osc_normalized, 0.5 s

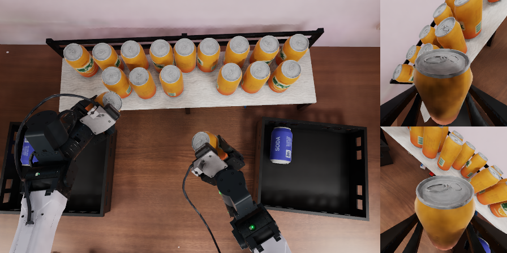R 374 -51 174, 80 31 -52, 55 -73 41, 66. L 473 241 203, 78 -27 -56, -59 -63 -51, 66. Camera 297 -4 849, 19 2 -98, 1 -100 -1

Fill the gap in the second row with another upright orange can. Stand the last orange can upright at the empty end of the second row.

[0.339, 0.094, 0.130, 0.385, -0.223, -0.315, 0.46, 0.080, 0.243, 0.075, -0.355, -0.203, 0.354, 0.48]
